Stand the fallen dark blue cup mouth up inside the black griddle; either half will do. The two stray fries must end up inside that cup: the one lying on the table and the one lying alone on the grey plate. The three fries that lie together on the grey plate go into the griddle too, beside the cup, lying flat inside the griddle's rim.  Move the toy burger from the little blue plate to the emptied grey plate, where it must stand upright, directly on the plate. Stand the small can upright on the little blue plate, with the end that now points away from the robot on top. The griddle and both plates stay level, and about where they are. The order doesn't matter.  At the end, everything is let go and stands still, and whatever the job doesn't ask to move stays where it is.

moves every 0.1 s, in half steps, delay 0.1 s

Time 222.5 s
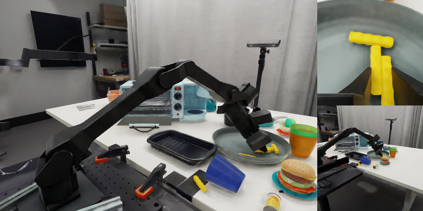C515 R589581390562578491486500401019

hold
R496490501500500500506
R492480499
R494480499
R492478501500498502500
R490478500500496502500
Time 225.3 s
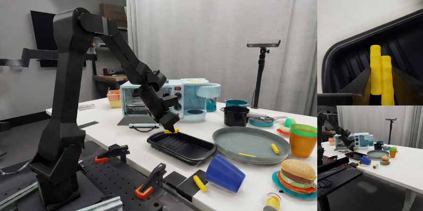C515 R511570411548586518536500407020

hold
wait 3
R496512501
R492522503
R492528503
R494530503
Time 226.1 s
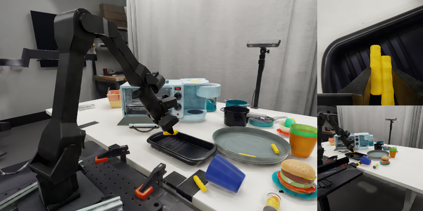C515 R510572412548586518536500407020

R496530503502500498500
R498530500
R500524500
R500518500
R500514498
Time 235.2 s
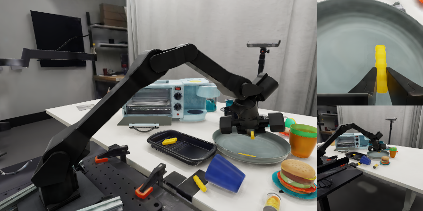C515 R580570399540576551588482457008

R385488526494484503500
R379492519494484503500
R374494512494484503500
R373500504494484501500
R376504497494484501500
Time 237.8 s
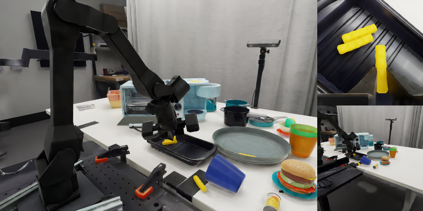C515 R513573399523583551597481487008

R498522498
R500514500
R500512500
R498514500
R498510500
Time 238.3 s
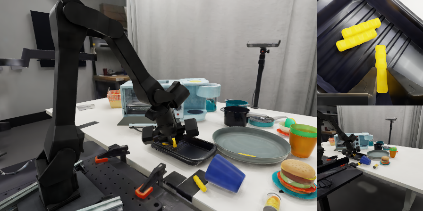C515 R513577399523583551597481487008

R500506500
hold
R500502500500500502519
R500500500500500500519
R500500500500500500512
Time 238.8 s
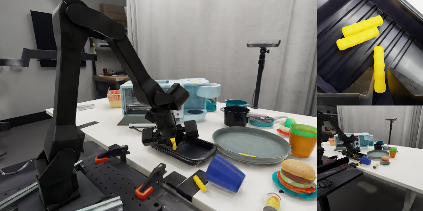C515 R513579399523583551597481487022

hold
hold
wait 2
R499488496
R497478492
R497474492
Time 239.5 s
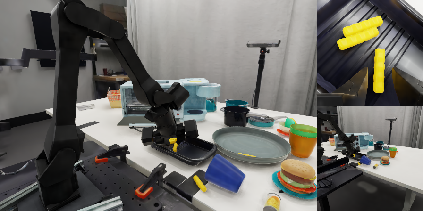C515 R513577398523583551597481487027

R499474492491498495500
R498472490484492490500
R500474490482492489500
R502478488482490489500
R506476487482490487500
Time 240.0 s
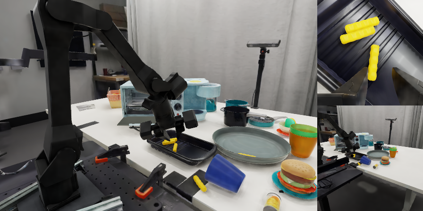C515 R512571396525586544597475493027

R506478487482490489500
R506480489484494490540
R506482489487494492540
R503490495493496495540
R502496498497498496524
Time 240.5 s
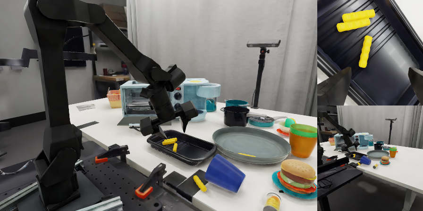C515 R514566393529589535594467504069

R500500500500500498511
hold
hold
hold
R504500497498498500500
R511500490493496497500
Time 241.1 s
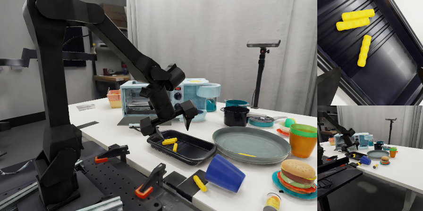C515 R514566393530589535594466505085

R521500480487492494500
R530500471478488491500
R539500462472486490500
R541498453468482489500
R546496444464480489500
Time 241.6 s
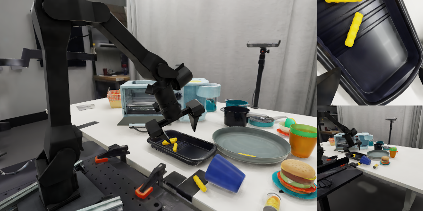C515 R520565387533592523591463519085

R547494438460476490500
R546494432457474495500
R544492432455474497500
R540490429456472501500
R536488430458474505500
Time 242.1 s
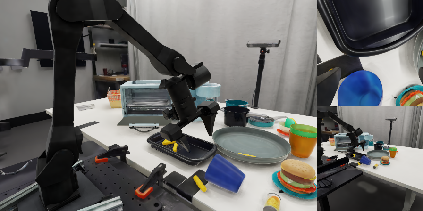C515 R532563371535593497581471550085

R532488432460474506500
R527488437463476508500
R522488446467478509500
R515490455475484510500
R511492466481488507500
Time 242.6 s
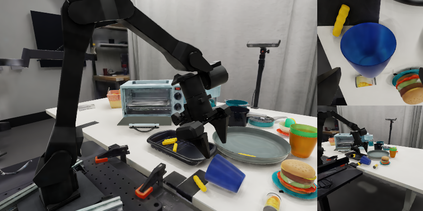C515 R539560356532592476569495572085

R507496481488492504500
R503498493496496503500
hold
hold
hold
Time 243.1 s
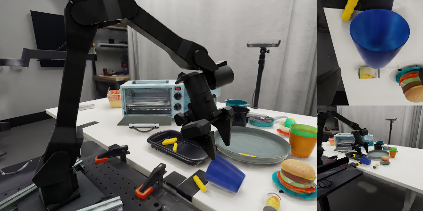C515 R540559352531591471566502575085

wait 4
R504512497
R507524495
R507526495
R507526495
R507528495
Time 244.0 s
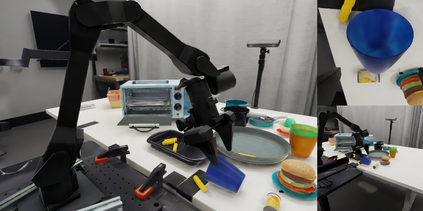C515 R541563352531591471566501575085

R507526493
R507526493500500498500
R507528495
R505526495
R505526493
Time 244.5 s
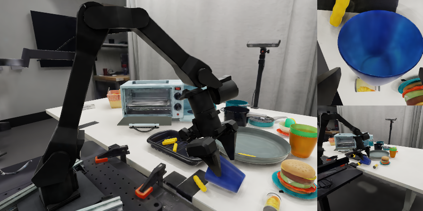C515 R543570350531590471566501575085

R507526493
R505526493
R503520495
R501516496
R502510498
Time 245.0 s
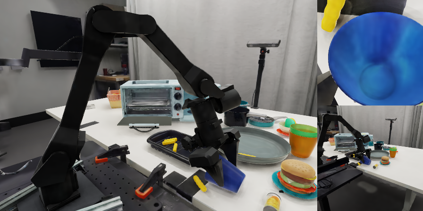C515 R544575349532590471566501575085

R502506498
R500504498500498502472
R500502500500498502472
R500500500500500500485
R500500500500500500494
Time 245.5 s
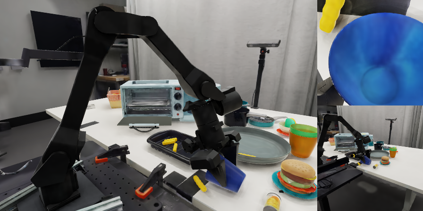C515 R544577349531591471566501576064

R500500500500500500494
R500500500500500500494
R500488502504504497504
R500476500508506497500
R500472500510508496500
R499472504515512494500
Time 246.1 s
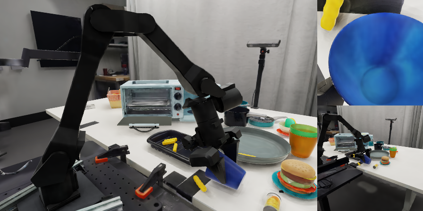C515 R544574349532591473568498574064

R497470507519516493500
R497476507517516493500
R497478509517516493500
R496476513521516493500
R496478511519514493500
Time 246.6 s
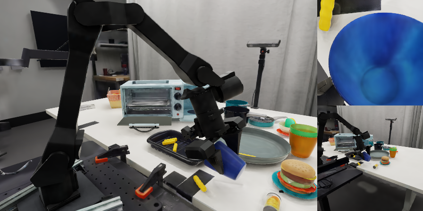C515 R544567350534592482576484563064

R494480513517516493500
R494478515519518491500
R494480515519516493500
R493482517519514493500
R492480515519516493500
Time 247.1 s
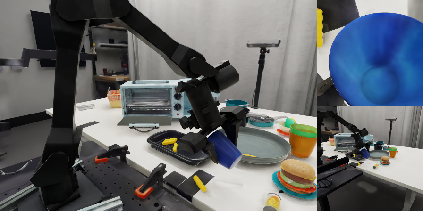C515 R543562354539592493582469548064

R494482515517516493500
R499488508510508496500
R500496502
hold
hold
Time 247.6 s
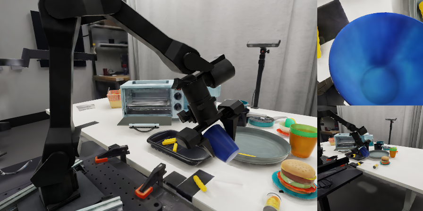C515 R542559356541591498584463538064

hold
R498500502502502498500
R499504508506506497500
R500506516514510496500
R500508524522516497500
R497508533530520495500
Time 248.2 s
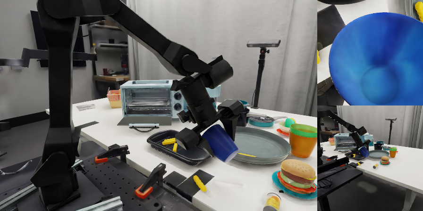C515 R542560358543590501585459532064

R498508539536524494500
R497508543542526495500
R493508546546528499500
R487508549549528500500
R486504551549528502500
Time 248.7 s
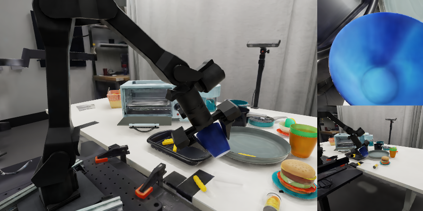C515 R540563368548585520587451497064

R484502551552528506500
R479500550552526510500
R477498548552524512500
R475496544551522512500
R474494541547520515500
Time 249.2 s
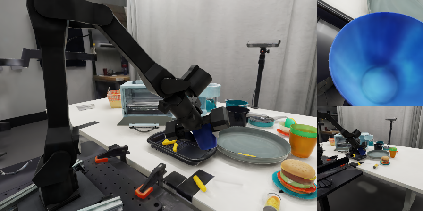C515 R536563380551574544584467458064

R473492537543516516500
R474492530539512516500
R476494526532510513500
R479494520526508512500
R484494515520506509500
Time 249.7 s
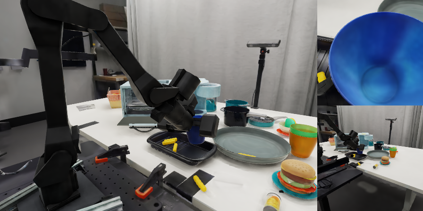C515 R530562388549563560580494441064

R491496507511502506500
R496498503
hold
hold
hold
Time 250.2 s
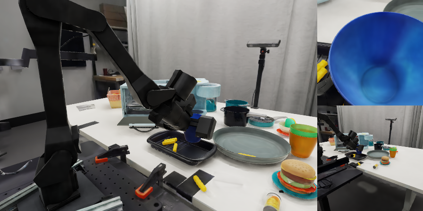C515 R528561390548560564579501439064

hold
R499512504
R497522509
R495526509
R495526507
R497528505
R498528502498502502500
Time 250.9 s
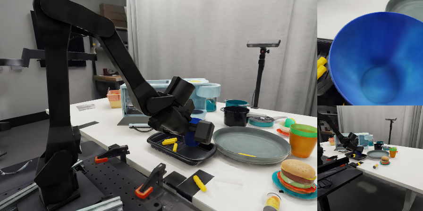C515 R527566391548560564580500439064

R498528500
R498528500
R498526502
R500520500
R500516500
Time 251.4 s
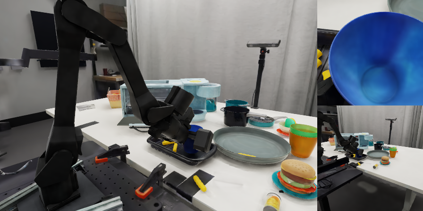C515 R527572392548561563579500439064

R500514498
R498512500
R500508500
R498506500
R498502500500500500523
